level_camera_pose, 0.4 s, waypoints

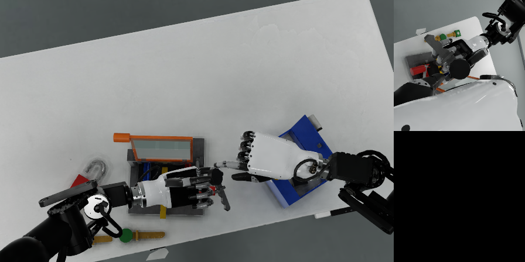R 61 980 173, -76 63 -17, -65 -72 25, 51, tips -18 110 203, -17 182 218, -32 110 174, -53 115 167, -72 125 156. L 34 998 166, 71 -69 16, 61 71 35, 33, tips 30 110 190, 33 180 200, 39 126 148, 60 131 142, 81 134 135. Camera 1276, 0 97 25, 100 0 0
R515745293424563483435428525051t500500500i500500500m500500500r500500500l500500500 L509750291571431516561571535033t500500500i500500500m500500500r500500500l500500500

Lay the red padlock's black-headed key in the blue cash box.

R510750291424562481435429526056t500501500 L508750291571432517561571535000
